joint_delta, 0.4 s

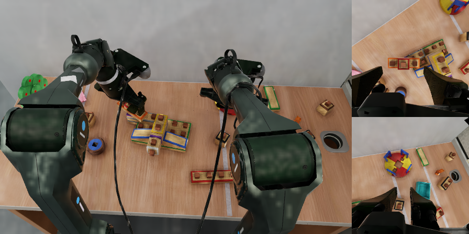R joints 8 94 -63 -26 50 40, 365 -166 112, 36 -27 -90, -31 -94 16, 29. L joints 1 99 -71 -12 57 43, 366 134 104, 20 -16 -97, -57 -82 2, 99. Camera -112 -31 712, 58 3 -81, 6 -100 0

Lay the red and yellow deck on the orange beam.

R487580454450480719499 L500500500500500500501
